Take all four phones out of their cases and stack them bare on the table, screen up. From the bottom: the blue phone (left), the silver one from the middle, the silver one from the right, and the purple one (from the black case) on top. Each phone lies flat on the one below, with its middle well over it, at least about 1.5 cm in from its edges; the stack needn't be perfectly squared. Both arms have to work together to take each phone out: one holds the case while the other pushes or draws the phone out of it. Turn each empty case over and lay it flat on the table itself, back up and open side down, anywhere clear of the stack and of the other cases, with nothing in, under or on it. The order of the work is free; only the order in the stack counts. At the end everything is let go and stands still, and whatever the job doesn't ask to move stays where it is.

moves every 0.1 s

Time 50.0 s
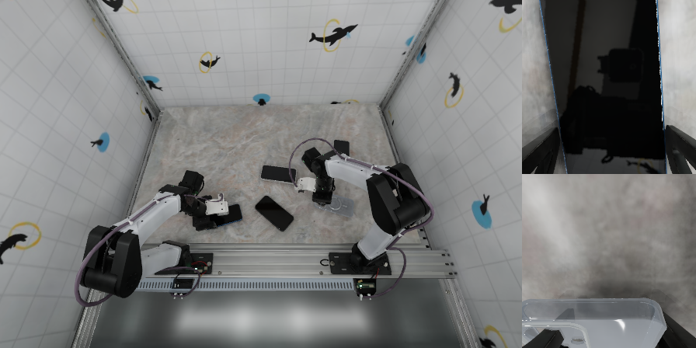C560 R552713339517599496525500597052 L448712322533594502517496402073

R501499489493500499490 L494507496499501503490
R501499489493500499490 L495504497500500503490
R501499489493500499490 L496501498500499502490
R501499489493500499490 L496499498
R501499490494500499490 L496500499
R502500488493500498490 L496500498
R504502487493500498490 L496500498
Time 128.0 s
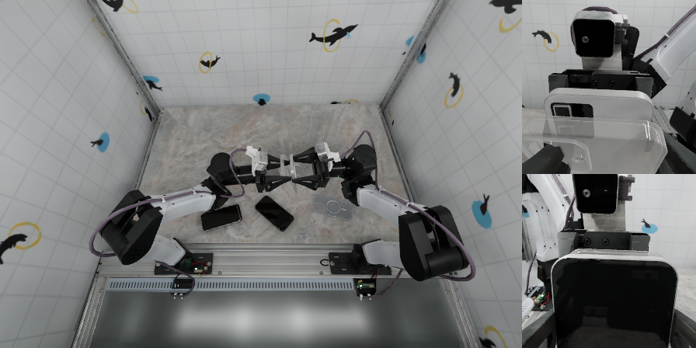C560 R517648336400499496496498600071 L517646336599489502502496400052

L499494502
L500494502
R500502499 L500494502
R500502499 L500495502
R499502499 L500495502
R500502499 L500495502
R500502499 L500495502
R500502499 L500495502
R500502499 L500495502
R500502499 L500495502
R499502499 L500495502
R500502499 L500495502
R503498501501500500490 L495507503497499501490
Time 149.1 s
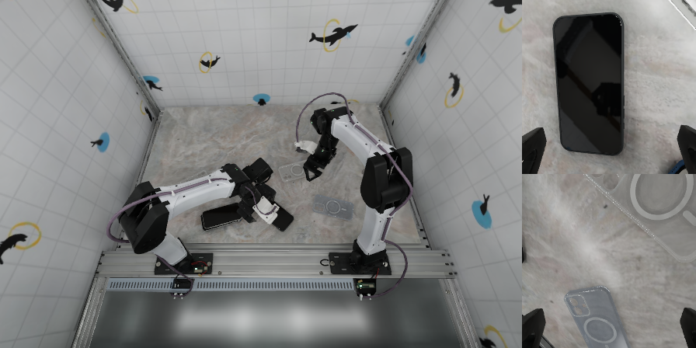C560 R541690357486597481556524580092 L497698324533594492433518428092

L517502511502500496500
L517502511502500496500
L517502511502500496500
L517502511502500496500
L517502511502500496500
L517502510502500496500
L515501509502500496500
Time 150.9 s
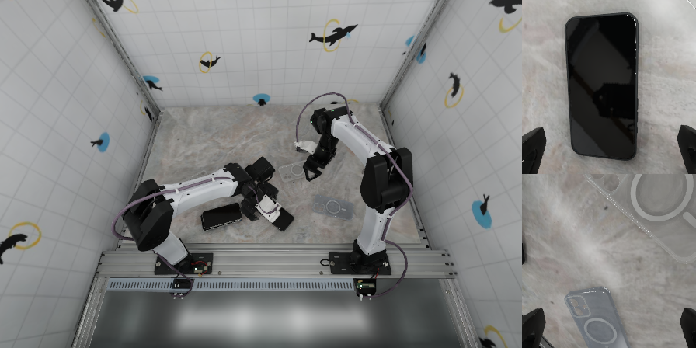C560 R541690357485597481556524580092 L499699326535593494433520428092

L507499502
L505500501
L504500501
L503500500
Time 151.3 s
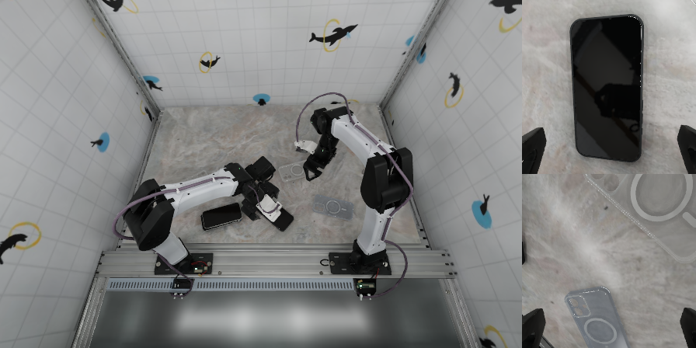C560 R541690357485597481556524580092 L500698327536593494433521429092

L503500500
L503500500
L503500500
L503500500
L503500500
L503500500
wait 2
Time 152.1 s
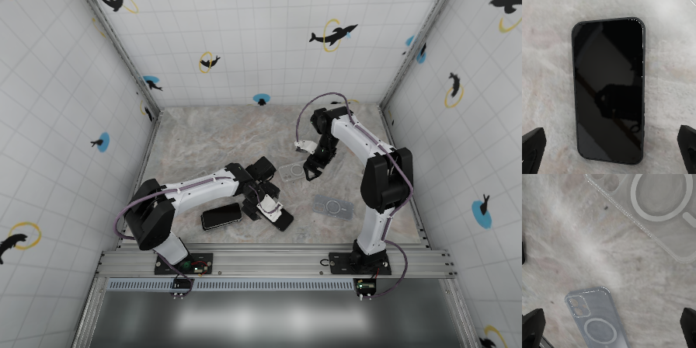C560 R541690357485597481556524580092 L501698327536593494433522429092

hold
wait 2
L492504499498498508500
L485508498495496516500
L484509501494496523500
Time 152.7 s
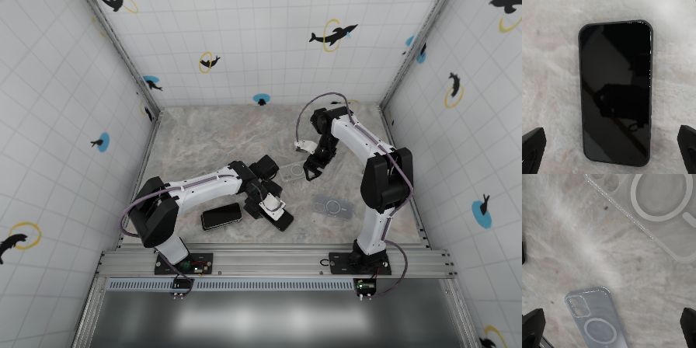C560 R541690357485597481556524580092 L503698328534594493433519428092

L480512501492496530500
L483514503493497528500
L485516503495498525500
L482523499497498518500
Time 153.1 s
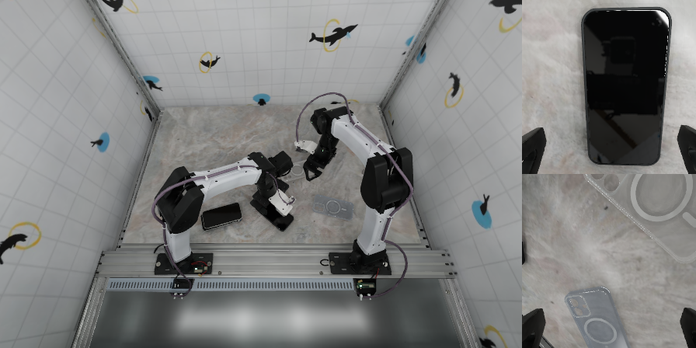C560 R541690357485597481556524580092 L505702331517598488432503427092

L483529497499498513500
L482529495499499510500
L483531495500499508500
L485530496500499507500
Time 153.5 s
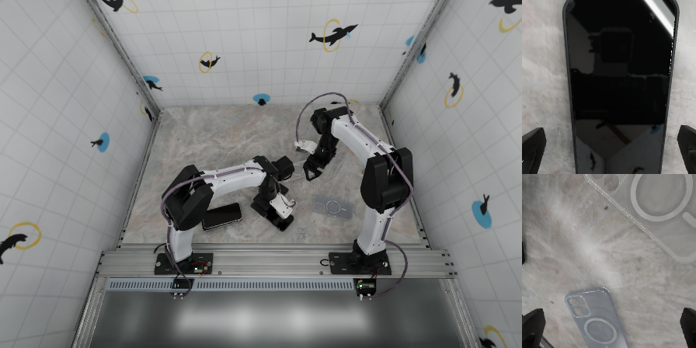C560 R541690357485597481556524580092 L504709330513598486432498426092

L486528496501499507500
L487523497501499507500
L486520496500500507500
L485515497500500507500
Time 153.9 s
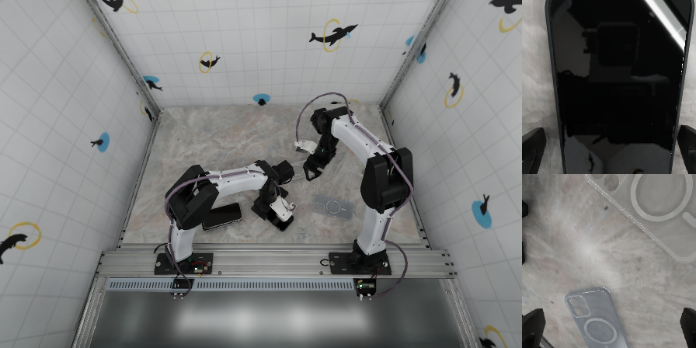C560 R541690357485597481556524580092 L504713330512598486433498426092

L484512497500500507500
L491507498500501504500
L498502500500502500500
L498502500
L498502500
L496502499
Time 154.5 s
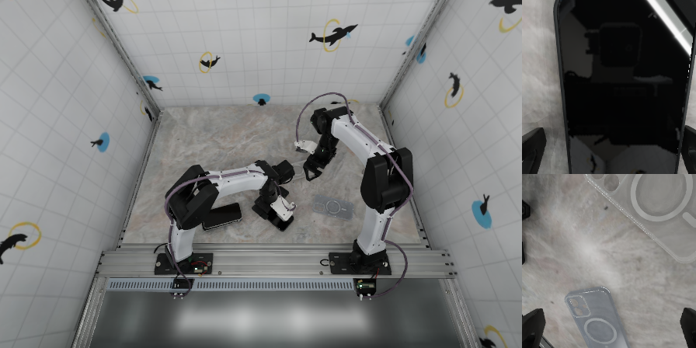C560 R541690357485597481556524580092 L505713330513598487433500426092

L494502498
L494502498
L494502498
L494502497
L494502498
L494502498499502502500
L494502497499502502500
L494503498499502502500
L494503498499502502500
L494502498499502502500
R500500499499500500474 L493498499499499502460
R501500498499501500474 L492494501500497502460
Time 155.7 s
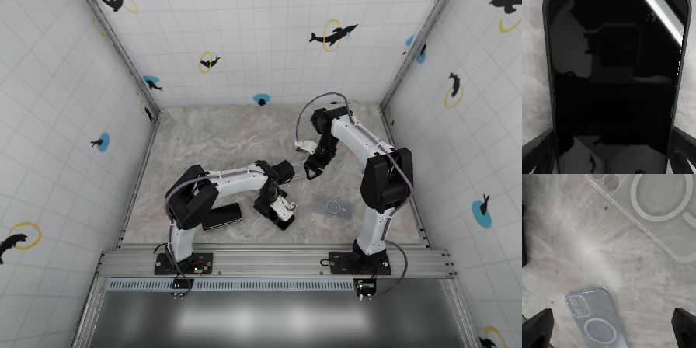C560 R541690357485597481556524580074 L505713330514598487433499426074

R501500498499501500486 L493494501500497501460
L492494501500498502460
L492494499500499502460
L491494498
L490480498499498502490
L490467497499497502490
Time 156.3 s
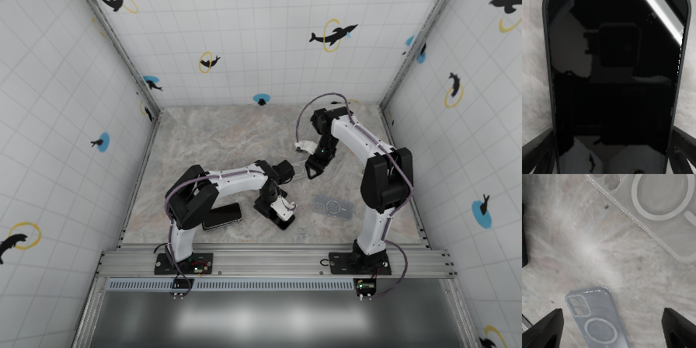C560 R541690356485597481556524580067 L505712330513598487433499426074

L491458498498492501490
L490452499496486499490
L485460496494480499490
L480470493491475500490
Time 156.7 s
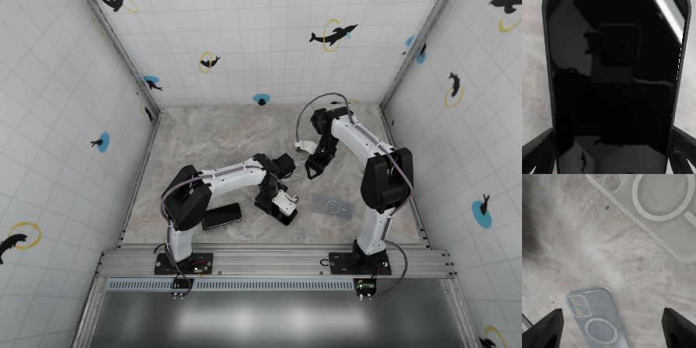C560 R541690356485597481555524580067 L506705331517598486442498418074

L480476493490473500490
L482480492489472500490
L482480491489473500490
L483479491489473500490
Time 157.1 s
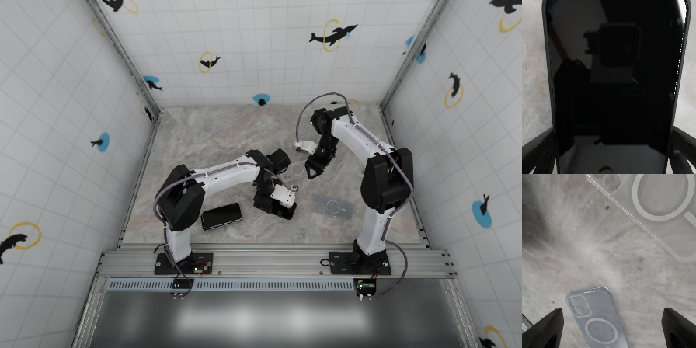C560 R541690356485597481555524580067 L504702332521596484464492407074

L484478492489473500490
L484478492489473500490
L484479492489472500490
L483479492488473500490
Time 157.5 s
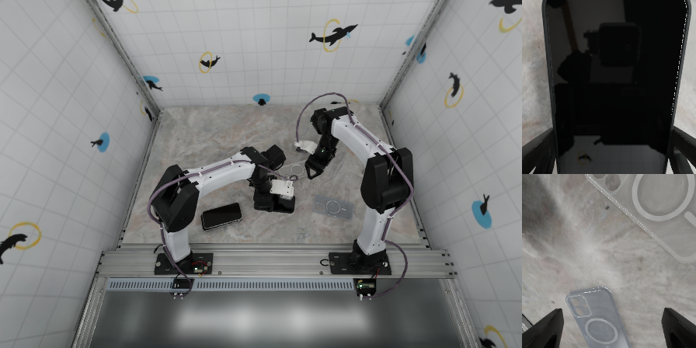C560 R541690356485597481556524580067 L503699332526595482488485402074

L484479492488473499490
L484478493488473499490
L485479492488473499490
L486478492488473499490
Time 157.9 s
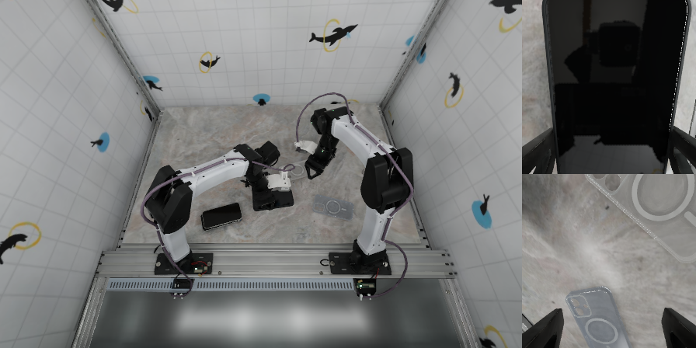C560 R541690356485597481556524579067 L501696333532593481513476404074

L486479492487474499490
L487479493487474499490
L486479493487474499490
L486479492487474499490
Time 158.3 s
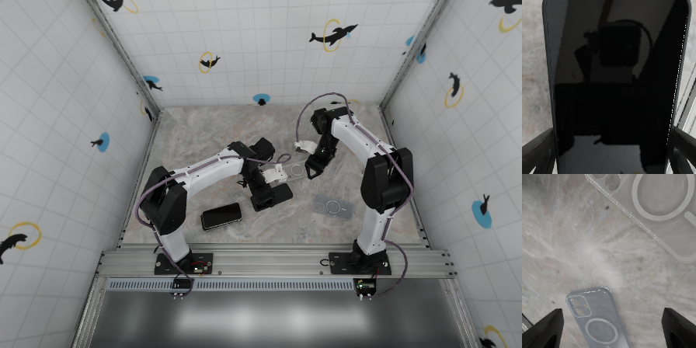C560 R541690356485597481556524579067 L500693334537591480536466413074

L486478492486474499490
L487478492486474499490
R500500500 L487479492486475499490
L487479492485475499490
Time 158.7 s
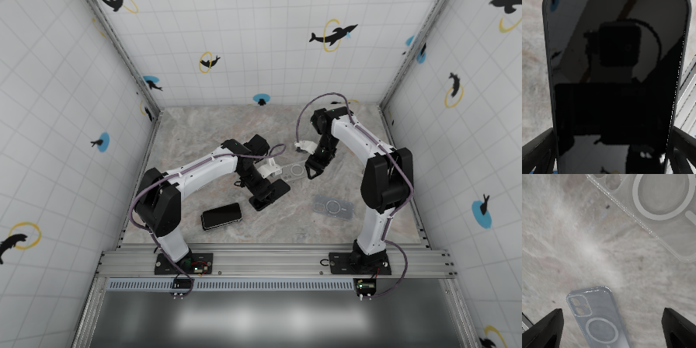C560 R541690356485597481556524579067 L499690334542589480553458426074

R496498503503502503500 L487479492485475498490
R492497505505503505500 L487479492485475498490
R486493507511504509500 L487479492485476498490
R480489513518504512500 L489479492485476498490
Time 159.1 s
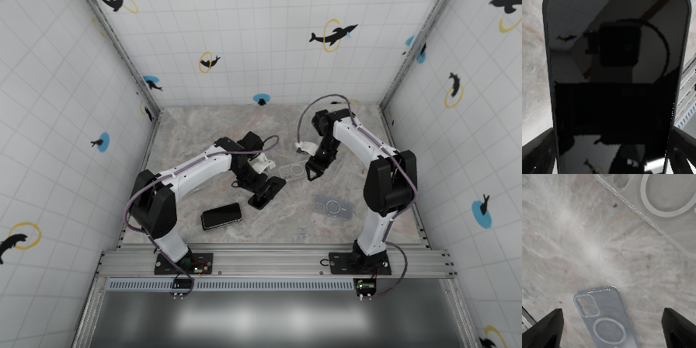C560 R540689354481597483557525578067 L497686335548585479569449449074

R477485516523505515500 L489479492485476498490
R474481519527505517500 L488480492484476498490
R474480519528505519500 L488479492484476498490
R474478520528505520500 L488479492484476498490
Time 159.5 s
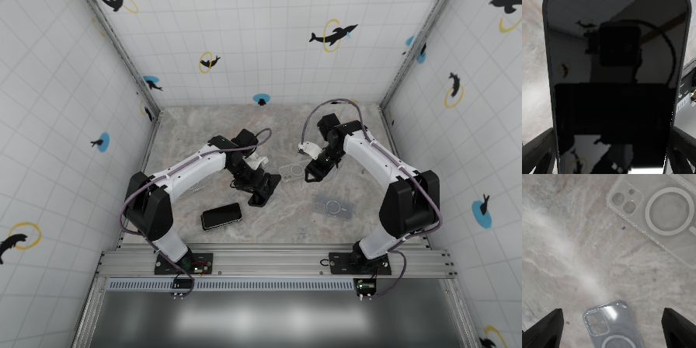C560 R537684351468595502559519578067 L496683335553583480578444473074

R474476521528504521500 L489479492483477498490
R473474522529503522500 L489479491483477498490
R473471522529502522500 L489480492483477498490
R472468521529502523500 L489479492483477498490
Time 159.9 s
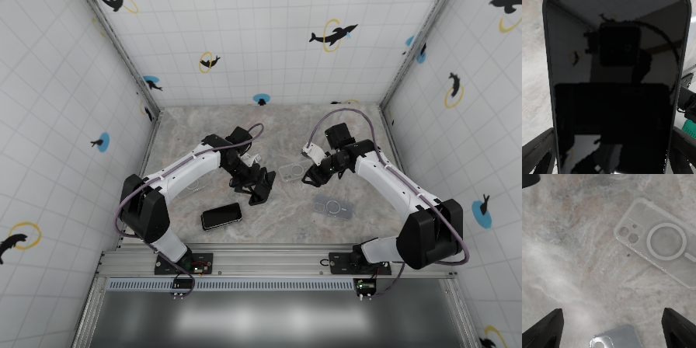C560 R533680350453586521560513579067 L494680336557580480581442500074

R472464520530501524500 L489479491482478497490
R472462518530500525500 L489479491482478497490
R473459517529499525500 L489480491481478497490
R472456516529498525500 L489480491481478498490
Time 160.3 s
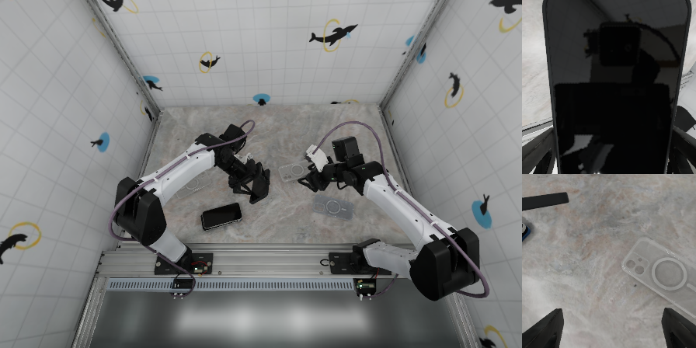C560 R529676348439570537560510580067 L493677336562576481578443526074

R472453514529496526500 L489480491481479497490
R473451511530495527500 L489480490481479497490
R474449508529494527500 L489480490480479497490
R474446504529493527500 L490479490480480497490
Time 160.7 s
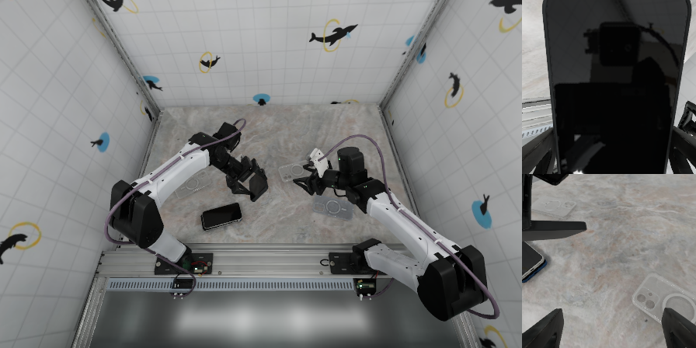C560 R524671346426549545556509583067 L491674337567572482570449551074

R473444501529491528500 L490479491480480497490
R474443497529490528500 L490479490480480497490
R474448496526489527500 L490479490479480497490
R475452494524487526500 L490479489479480496490
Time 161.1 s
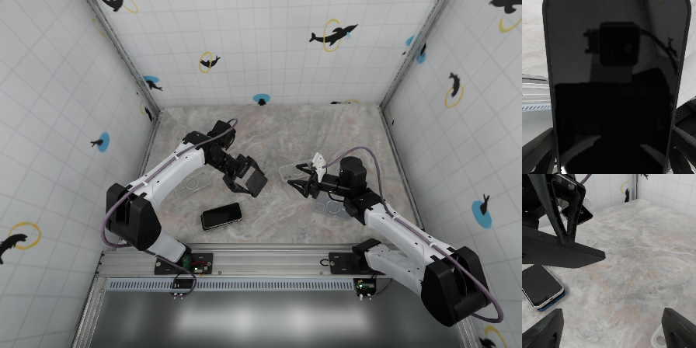C560 R519666343415529544548509587067 L490671337570569482559458569074

R475452491523486526500 L490480490478481496490
R476455488521485525500 L490480490478481496490
R477454485521483524500 L490480490478481496490
R479454483522483523500 L490479489478481496490
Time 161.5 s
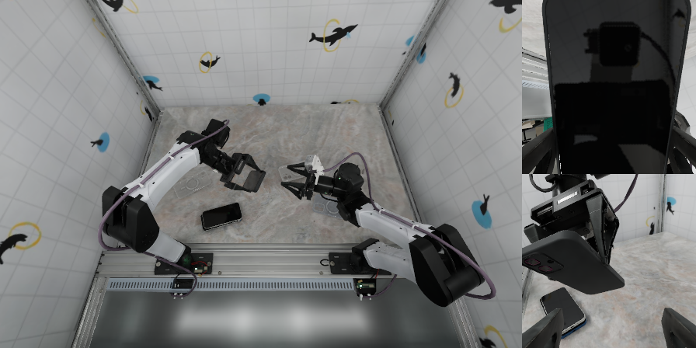C560 R511661339405506532532509594067 L489667338575565484542474587074

R480455487521484521500 L490479489478482496490
R479457489521486519500 L491479489477482496490
R479462498518493515500 L491480489477483496490
R480465505515498513500 L491481489479485495490
